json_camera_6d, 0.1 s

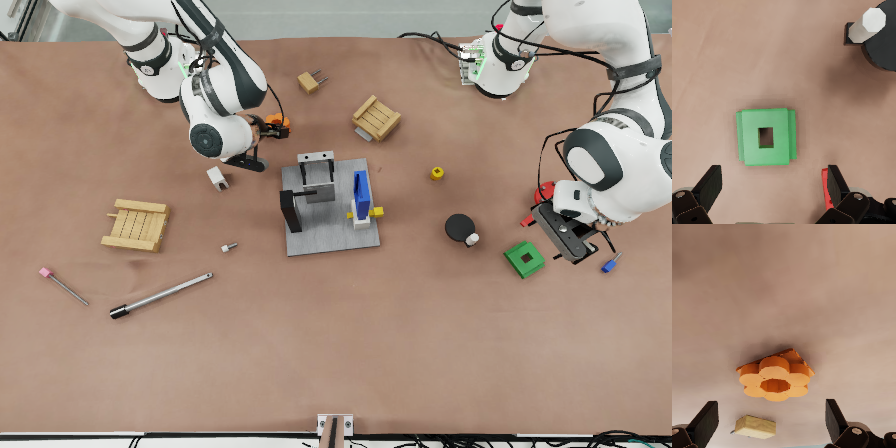R -194 -286 1038, 19 -33 93, -96 -24 11, 88. L 494 39 848, -5 37 93, -46 -83 31, 89. Camera 932, -2 -34 -94
{"right": {"position": [-0.194, -0.286, 1.038], "rotation": [-0.188, 0.914, 0.360, -0.964, -0.243, 0.111], "gripper": 0.088}, "left": {"position": [0.494, 0.039, 0.848], "rotation": [-0.887, 0.410, -0.213, -0.460, -0.832, 0.310], "gripper": 0.089}}

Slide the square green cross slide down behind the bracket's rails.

{"right": {"position": [-0.194, -0.286, 1.038], "rotation": [-0.188, 0.914, 0.360, -0.964, -0.243, 0.111], "gripper": 0.089}, "left": {"position": [0.508, 0.057, 0.871], "rotation": [-0.876, 0.456, -0.158, -0.482, -0.821, 0.305], "gripper": 0.089}}
